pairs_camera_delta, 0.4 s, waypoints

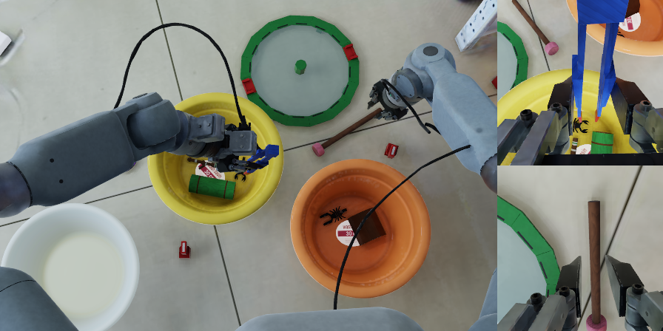R 288 -125 1434, -16 18 97, 54 84 -7, 23. L 22 -13 1245, 63 19 76, -4 98 -21, 29. Camera 1433, 0 -23 -97

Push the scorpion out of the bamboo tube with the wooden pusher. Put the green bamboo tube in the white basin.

R: position x=+0 y=+0 z=+0 rotation rx=-0.1 ry=+0.1 rz=-0.1 grip=+1 | L: position x=-90 y=-17 z=+75 rotation rx=+0.2 ry=+1.0 rz=+8.7 grip=-2
